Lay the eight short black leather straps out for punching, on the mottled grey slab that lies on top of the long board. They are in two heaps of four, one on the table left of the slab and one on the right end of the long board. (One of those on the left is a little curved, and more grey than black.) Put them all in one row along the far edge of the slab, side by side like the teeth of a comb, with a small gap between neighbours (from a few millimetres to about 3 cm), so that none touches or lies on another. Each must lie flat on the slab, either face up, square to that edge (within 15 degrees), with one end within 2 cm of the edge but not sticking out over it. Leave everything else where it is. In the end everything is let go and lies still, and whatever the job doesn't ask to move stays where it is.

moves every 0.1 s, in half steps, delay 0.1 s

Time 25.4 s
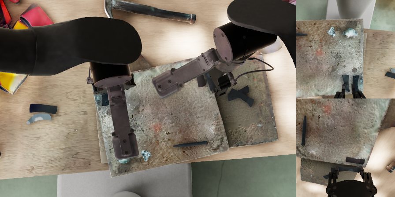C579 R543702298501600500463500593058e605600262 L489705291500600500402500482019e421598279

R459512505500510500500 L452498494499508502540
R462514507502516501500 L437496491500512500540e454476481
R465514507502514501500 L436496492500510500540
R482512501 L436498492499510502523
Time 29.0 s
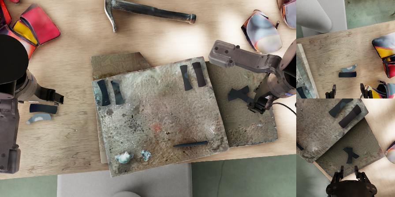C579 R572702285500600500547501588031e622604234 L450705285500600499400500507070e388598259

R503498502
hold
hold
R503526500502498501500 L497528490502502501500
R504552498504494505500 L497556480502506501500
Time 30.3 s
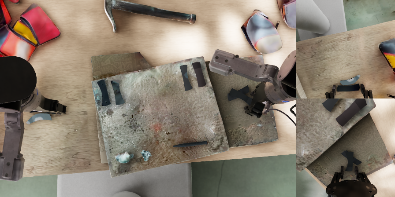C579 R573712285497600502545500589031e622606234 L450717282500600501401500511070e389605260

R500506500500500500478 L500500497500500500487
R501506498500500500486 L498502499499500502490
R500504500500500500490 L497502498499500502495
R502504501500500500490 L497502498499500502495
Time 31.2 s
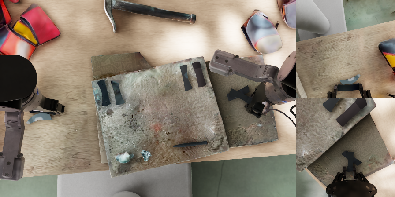C579 R573712285496600502545500589018e622606234 L450716282499600500401499511062e389604259

R500400503496500489490 L502398501
R496428512 L506428509
R497474510 L504476508e491496488
R502498501 Le495506494
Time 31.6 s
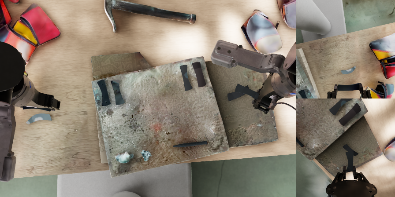C579 R573699285501600500545500589018e623603233 L450703282499600500401499511062e386599256

hold
hold
hold
R500500500500484500490 L515498504500516500500
R500500500500468500490 L528494506500532500500
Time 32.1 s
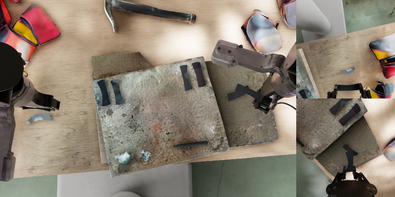C579 R573699285501600500541500591018e623602233 L450703282499600500401499515062e387599257

R500498500500462500490 L544494511501536498500
R497498500500462500490 L550494513501536498500
R497498500500462500490 L558496513500538500500
R497498500500462500490 L562496514500538500500
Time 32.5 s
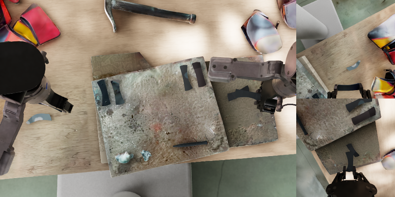C579 R574699285501600500517500598018e623600233 L459702284500600500408500538062e392599263

R497498500500462500490 L566498514501538498500
R497500500500462500490 L569500514501536498500
R497500500499464502490 L573502512500536500500
R498498499499464502490 L575502513500538500500
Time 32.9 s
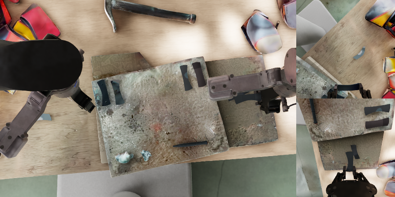C579 R573699285500600500489500599018e623599233 L472702287500600500422500562062e404599271

R502498501500462500490 L573504512498538499500
R500500500500462500490 L570506512498536499500
R502500501500464500490 L569506511500536500500
R502500501500464500490 L567506510500536500500
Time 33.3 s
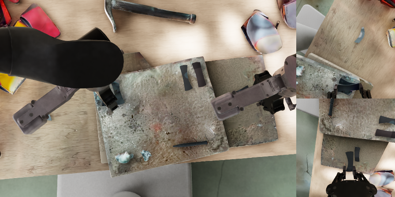C579 R573699285500600500458500591018e623598233 L487703290499600500445499583062e418602278

R500500500500462500490 L561508508498536499500
R500500500500462500490 L557508507498536499500e559496514
R499498502500464500490 L548508503498536499500e556484512
R499498502500464500490 L536506509502536501500
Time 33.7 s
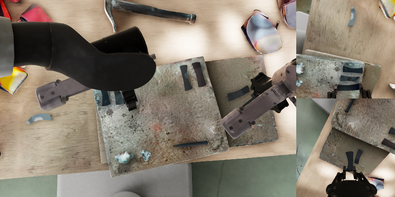C579 R573699285500600500435500576018e623598233 L499704292501600500470500595062e428604281

R500500503501462498490 L516512505500518500500
R502500501501462498490 L507518498e528480503
R476498509500462500490 L501514498e528466503
R454498518499462502490 L496504505
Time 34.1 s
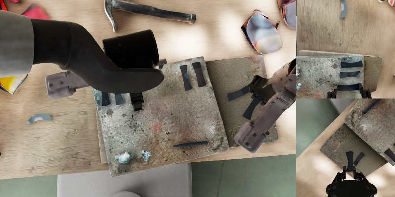C579 R573699285501600500418501557018e622598235 L502707292501600499477501597062e434602282

R438498526502464501490 L498502503500502503514
R433502527502468501490 Le519476501
R446502519500476500490 Le520470500
R446504519500476500490 L498490506502500501496
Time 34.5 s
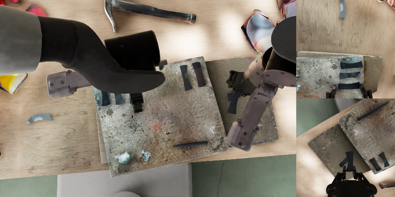C579 R561699290500600500407500536018e616597246 L502707292500600499478501598069e437598282

R436506522500474500490 L498484503
R435506524500474500490 L502482501
R435508524500474500490 L485488496e498466496
R431510526500472500490 L469492492e486462495
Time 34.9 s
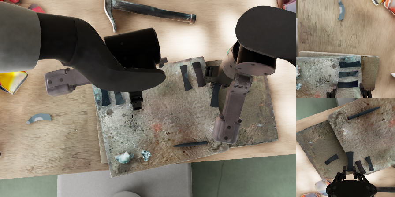C579 R549700294501600500402501519018e608597257 L501705292500600500478500598066e437594282

R432510524499474502490 L459494492
R433512523499472502490 L446496485500500500465
R432516524500470500490 L434496481500500500465
R444512518500476500490 L442498484500500500477
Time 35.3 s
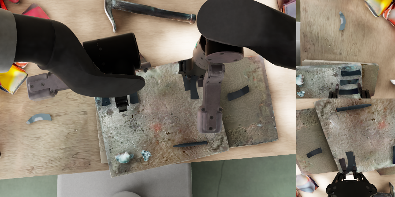C579 R534703300501600500400501496018e597598268 L490704289500600500479500598037e429589280

R455510514500478500490 L444498486500500500493
R460512513502474501490 L434498481e453476483
R459512512500474503490 L429498478
R476512505499486502504 L429500478
